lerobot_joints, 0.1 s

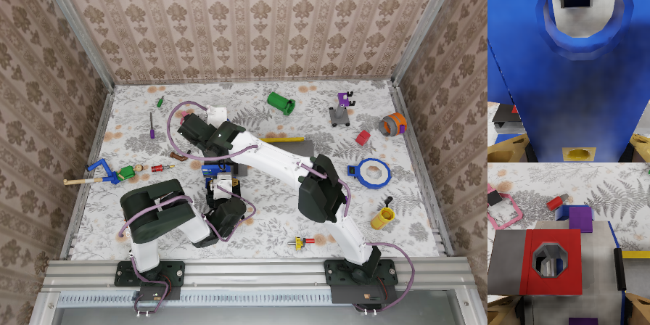R joints 58 129 122 -55 37 47, 371 95 171, 71 0 -70, 1 -100 1, 56. L joints -61 106 23 54 -60 -26, 277 91 48, 96 2 -27, 2 -100 0, 48. Camera -158 1 948, 49 3 -87, 0 -100 -3
{"right_j1.pos": 57.7, "right_j2.pos": 128.7, "right_j3.pos": 122.5, "right_j4.pos": -54.7, "right_j5.pos": 37.1, "right_j6.pos": 46.9, "right_grip.pos": 60, "left_j1.pos": -61.0, "left_j2.pos": 106.5, "left_j3.pos": 23.1, "left_j4.pos": 53.9, "left_j5.pos": -59.9, "left_j6.pos": -25.7, "left_grip.pos": 51}

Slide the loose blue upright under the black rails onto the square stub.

{"right_j1.pos": 57.7, "right_j2.pos": 128.7, "right_j3.pos": 122.5, "right_j4.pos": -54.7, "right_j5.pos": 37.1, "right_j6.pos": 46.9, "right_grip.pos": 17, "left_j1.pos": -60.4, "left_j2.pos": 107.0, "left_j3.pos": 23.7, "left_j4.pos": 54.3, "left_j5.pos": -59.5, "left_j6.pos": -25.0, "left_grip.pos": 3}
